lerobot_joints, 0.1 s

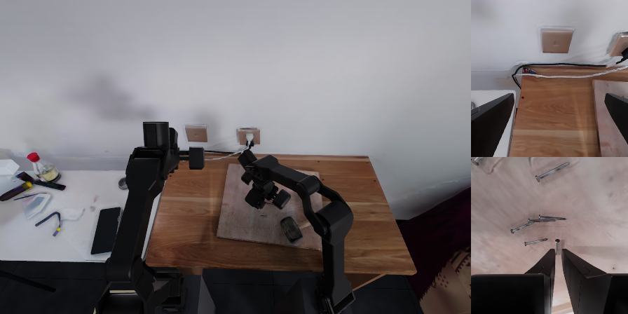R joints 33 115 82 -51 19 -107, 360 -69 37, 25 -23 -94, 66 75 0, 7. L joints 1 69 73 -45 1 0, 348 235 276, 76 0 -66, 0 -100 0, 86. Camera -118 47 838, 63 1 -77, 2 -100 0
{"right_j1.pos": 32.7, "right_j2.pos": 115.0, "right_j3.pos": 81.6, "right_j4.pos": -51.3, "right_j5.pos": 19.0, "right_j6.pos": -106.9, "right_grip.pos": 8, "left_j1.pos": 1.3, "left_j2.pos": 69.4, "left_j3.pos": 73.1, "left_j4.pos": -44.8, "left_j5.pos": 0.8, "left_j6.pos": 0.5, "left_grip.pos": 100}

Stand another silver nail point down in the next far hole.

{"right_j1.pos": 32.5, "right_j2.pos": 115.5, "right_j3.pos": 81.1, "right_j4.pos": -50.3, "right_j5.pos": 19.0, "right_j6.pos": -107.0, "right_grip.pos": 9, "left_j1.pos": 1.3, "left_j2.pos": 69.4, "left_j3.pos": 73.1, "left_j4.pos": -44.8, "left_j5.pos": 0.8, "left_j6.pos": 0.5, "left_grip.pos": 100}
